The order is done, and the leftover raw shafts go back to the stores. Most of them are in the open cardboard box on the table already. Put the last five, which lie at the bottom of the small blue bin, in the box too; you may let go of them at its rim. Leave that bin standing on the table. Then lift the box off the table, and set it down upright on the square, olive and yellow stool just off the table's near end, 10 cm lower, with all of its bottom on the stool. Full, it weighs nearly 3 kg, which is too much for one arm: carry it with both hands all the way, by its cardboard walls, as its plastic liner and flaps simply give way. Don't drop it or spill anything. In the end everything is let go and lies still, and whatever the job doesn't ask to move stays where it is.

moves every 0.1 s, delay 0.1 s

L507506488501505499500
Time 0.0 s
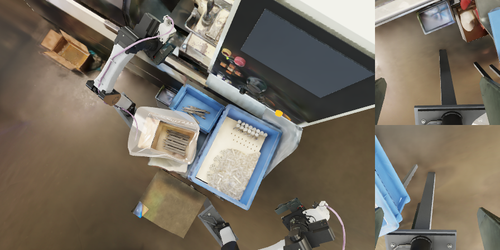C582 R605751196535588531564501423087 L464750368538588530563499422087

L513512475501511498500
L512508477502510497500
L512504474503511496491
L516505470503513495491
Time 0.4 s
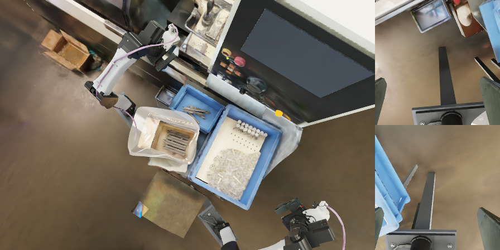C582 R605751196535588531564501423087 L467755363540588526556499417085

L516507469502514495495
L517509468502514495494
L519510467502515494494
L518510466501515495500
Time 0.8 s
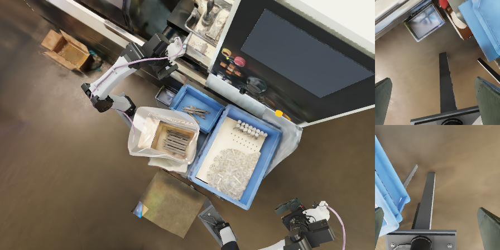C582 R605751196535588531564501423087 L472758354545586522544499410077

L519510465501515495494
L521510464501516494494
L519509466500515494500
L519509467500515495493
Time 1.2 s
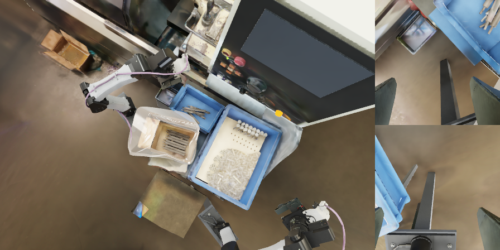C582 R605751196535588531564501423087 L480765342552584513524500403068

L522510466500516494493
L521509468499516495500
L520509467499516495494
L524509467499518494494
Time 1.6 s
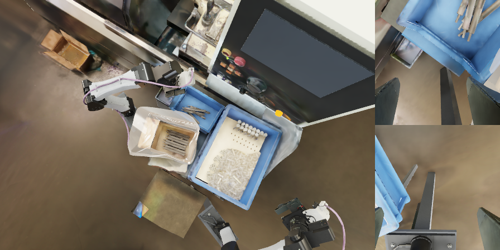C582 R605751196535588531564501423087 L487769332557582505508500400061

L521510469499517495500
L523512470498518497494
L523512471498518497494
L523511472499517497500
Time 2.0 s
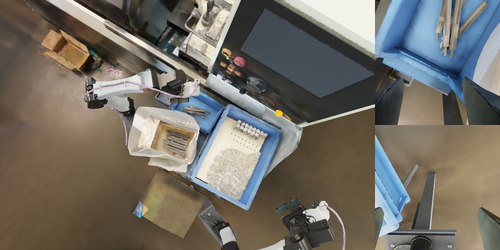C582 R605751196535588531564501423087 L495773323561579494492500400053

L514506480499513497500
L513504483499511497494
L513503485499511497494
L514504484499511498500
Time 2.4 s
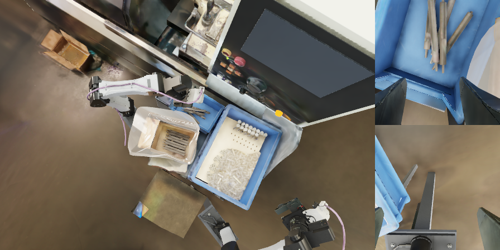C582 R605751196535588531564501423087 L500776318562578487480499402047

L512504485499510498500
L511501487499509497500
L510499488499508497500
L509499488498508497500
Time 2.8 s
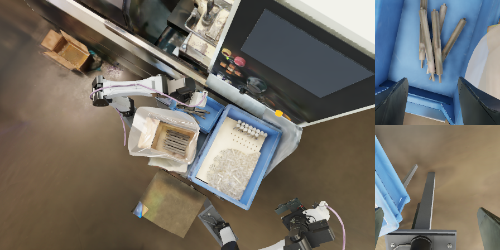C582 R605751196535588531564501423087 L503778315561577482473499404046

L510499488498507497500
L510498489499507497500
L507498490499506497500
L506496492499505497500
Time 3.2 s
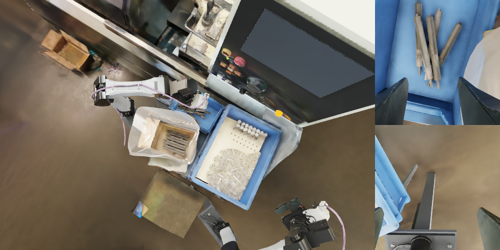C582 R605751196535588531564501423087 L505779314560577479469499405046

L505495494499504497500
L504496494499504498500
L504495494499503498500
L504495494499503498500
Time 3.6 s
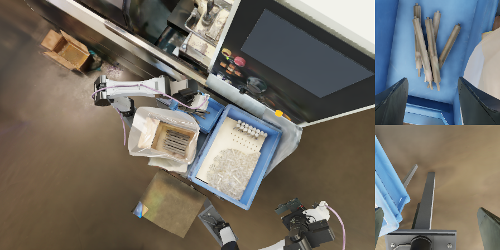C582 R605751196535588531564501423087 L506780313560577478468499405046

L504495495499503498500
L504495497
L503495499
L503494500
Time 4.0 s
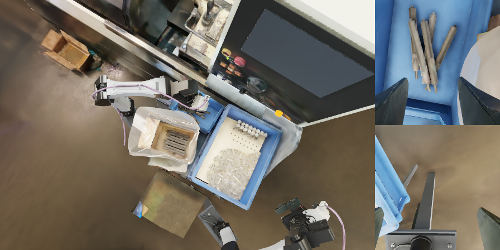C582 R605751196535588531564501423087 L506780312560577476465498406046

L503494500
L502496500
hold
hold
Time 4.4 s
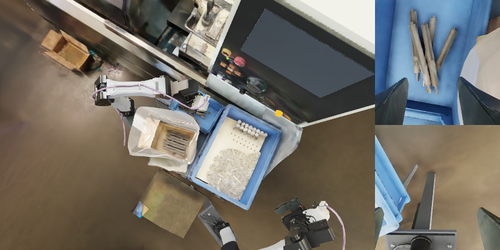C582 R605751196535588531564501423087 L507778312561576476465498406046

hold
L503514504500496499500
L507528507499492499500
L502547509498489503500
L496557511498487507500
L493546510498489508500
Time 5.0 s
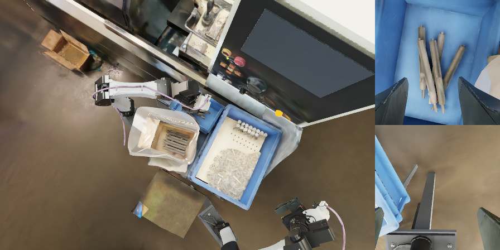C582 R605751196535588531564501423087 L512783313567570478468500405046

L492544510498490508500
L494541509499490507500
L493543509499490508500
L491541509499491509500
